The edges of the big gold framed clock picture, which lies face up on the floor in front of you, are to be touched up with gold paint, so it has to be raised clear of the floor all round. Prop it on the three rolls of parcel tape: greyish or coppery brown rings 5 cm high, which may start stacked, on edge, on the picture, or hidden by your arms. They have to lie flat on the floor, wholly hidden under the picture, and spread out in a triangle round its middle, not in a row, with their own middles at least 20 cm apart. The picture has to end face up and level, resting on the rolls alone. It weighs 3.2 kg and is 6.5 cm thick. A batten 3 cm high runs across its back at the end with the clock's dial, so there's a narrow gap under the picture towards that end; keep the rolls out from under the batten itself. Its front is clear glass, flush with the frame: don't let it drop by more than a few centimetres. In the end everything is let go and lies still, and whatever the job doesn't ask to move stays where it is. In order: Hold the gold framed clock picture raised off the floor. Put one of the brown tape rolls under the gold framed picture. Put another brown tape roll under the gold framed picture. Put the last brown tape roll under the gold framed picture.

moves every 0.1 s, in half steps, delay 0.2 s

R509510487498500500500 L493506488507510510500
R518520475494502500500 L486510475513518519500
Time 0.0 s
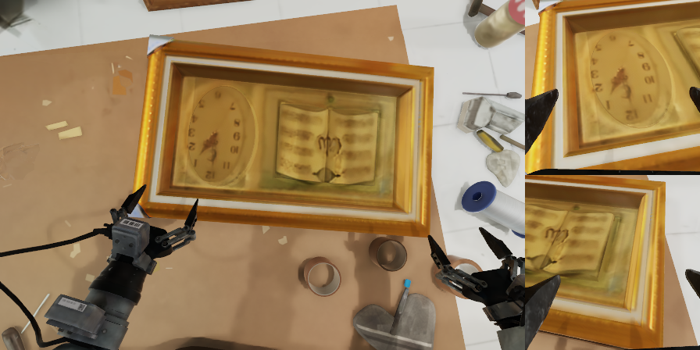C585 R594623236486559580599502515102e599555088 L459621252520557579597500476102e413565107

R526526466492504499500 L481524463514522525500
R524526466492502499500 L485524463514524525500
R524526466492502499500 L485526465514522523500
R524526466492504499500 L486528467514522523500
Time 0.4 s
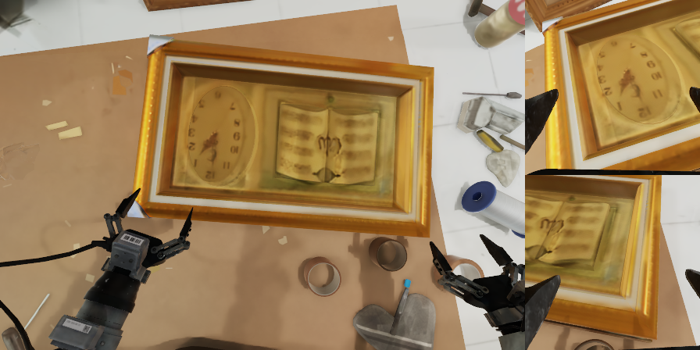C585 R597627231487562577599502514102e599553086 L456621248523550583591519463102e405559105

R523526464492504501500 L486532467514522523500
R523526464494502500500 L486532471514522523500
R526526466494502498500 L486536473514522523500
R524528466492504499500 L486536475514522525500
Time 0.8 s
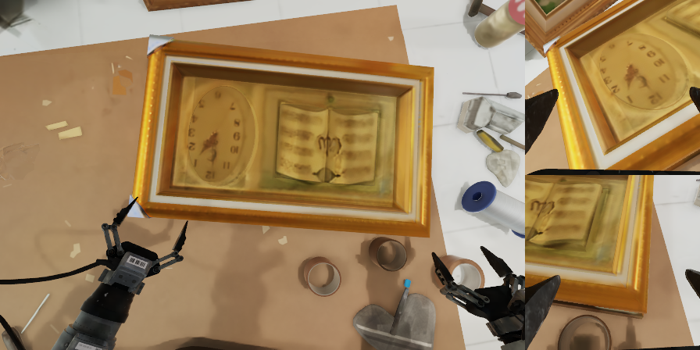C585 R602632225489566575599503512102e599551084 L454625243529544585579539452102e397553106

R524526466492504499500 L486540475514522525500
R524526466492502499500 L488538477514522523500
R526528466492502499500 L486538479514522523500
R526526466492504499500 L489536483516522523500
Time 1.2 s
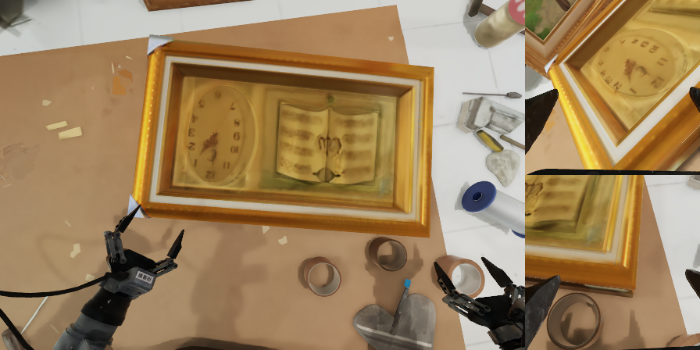C585 R606637218491570571599502510102e600549082 L452632238536540584562557446102e392550108

R524526466492504499500 L489538485516520523500
R524526466494502498500 L489538485516520523500
R524526466494502498500 L489536485516522525500
R525528464492504499500 L487538487516522525500
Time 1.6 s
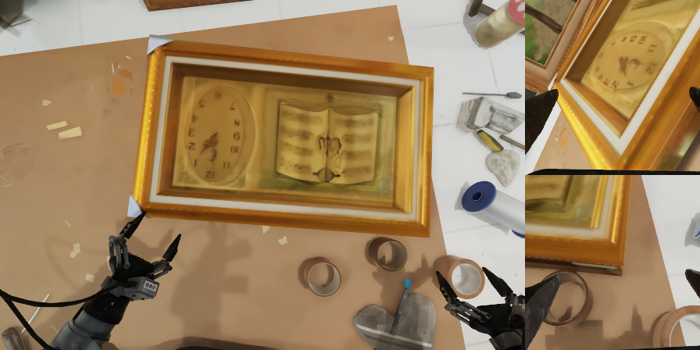C585 R610642212493573568600502508102e600547080 L450638235543536583542573446102e390550112

R524528466492504499500 L489538489516522523500
R524528466492502499500 L491538491516520523500
R524528468492502499500 L491538491516520523500
R526528468494502498500 L493538492514522523500
